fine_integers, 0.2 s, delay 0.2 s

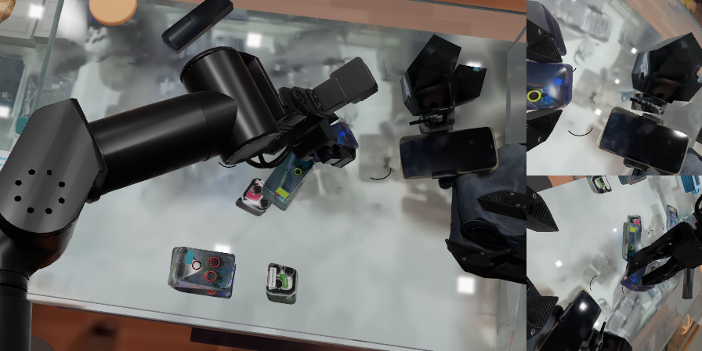R 432 -239 156, 35 57 -75, 85 -53 -1, 74. L 578 -55 65, 30 -41 -86, -84 -54 -3, 55. Camera 165 13 1061, 32 4 -95, 13 -99 0
43187,-23866,15579,-23176,-12812,-8796,7358,57787,-5526,6503,24804,-13667,6954,5453

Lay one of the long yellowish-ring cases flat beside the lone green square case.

43177,-23883,15570,-23180,-12820,-8794,7448,55424,-6829,5646,24016,-14834,7181,4753
